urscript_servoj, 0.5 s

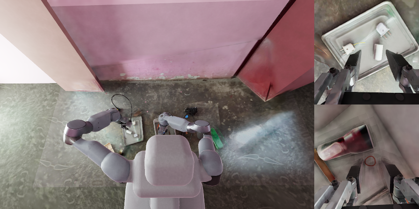R joints -14 80 -67 57 -30 16 -60, 359 5 14, -17 5 -98, 33 94 0, 32. L joints -21 -32 101 -85 -16 -3 41, 391 305 159, -4 -24 -97, -94 33 -5, 42. Camera -27 28 1550, 42 1 -91, -1 -100 -2
servoj([-0.2477, 1.3968, -1.1711, 0.9876, -0.5153, 0.2723, -1.0405]) # right
rq_move(175) # right
servoj([-0.3695, -0.5631, 1.7585, -1.4884, -0.2804, -0.0587, 0.7072]) # left
rq_move(149) # left

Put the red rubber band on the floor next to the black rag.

servoj([-0.2516, 1.3835, -1.1693, 1.0040, -0.5148, 0.2621, -1.0370]) # right
rq_move(255) # right
rq_move(148) # left
